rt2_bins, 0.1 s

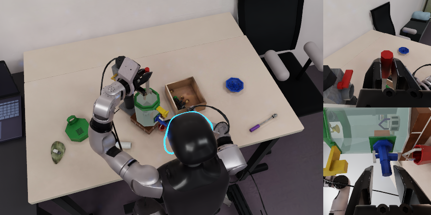R 270 -17 77, 46 89 1, 0 1 -100, 28. L 337 36 349, 54 -80 -26, -83 -55 -4, 15. Camera -237 159 1067, 50 -15 -85, -29 -96 0

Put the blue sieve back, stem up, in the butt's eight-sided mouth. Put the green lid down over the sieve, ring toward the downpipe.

0 125 120 128 126 127 127 168 123 138 123 150 124 128 255
